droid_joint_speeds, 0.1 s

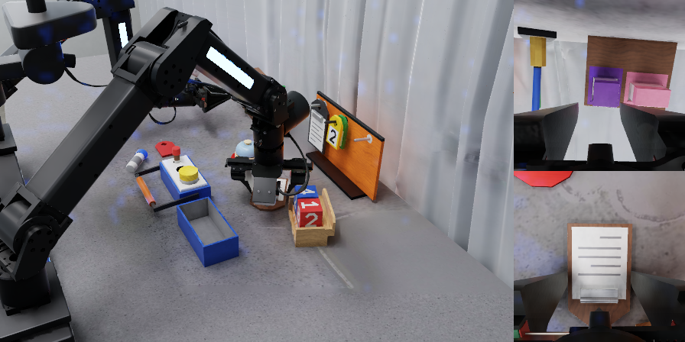R joints 18 143 104 -37 -8 145, 481 -68 14, 16 22 -96, 81 -59 0, 72. L joints 9 147 62 82 19 -3, 550 286 79, 98 -17 -10, 17 98 -8, 43. Camera 23 -833 611, 41 74 -53, 87 -49 0

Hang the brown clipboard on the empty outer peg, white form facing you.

[0.00, 0.00, -0.01, 0.01, 0.00, 0.00, 0.25, -0.03, -0.65, -0.48, -0.81, -0.05, -0.21, 0.48]
